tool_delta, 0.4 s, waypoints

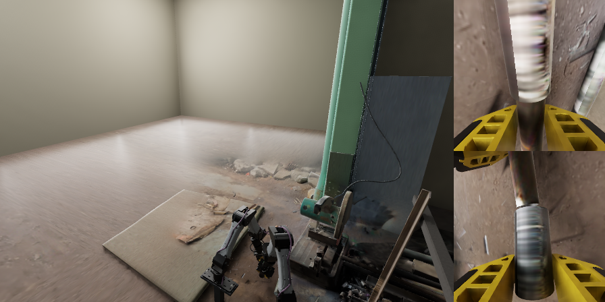R 226 1200 1184, -15 91 38, 82 33 -47, 35. L 265 1230 1313, 42 89 -19, 84 -46 -29, 25. Camera 1262, 0 31 95, 100 0 0

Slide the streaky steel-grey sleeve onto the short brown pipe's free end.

R508496501501499498485 L500500500500500500487
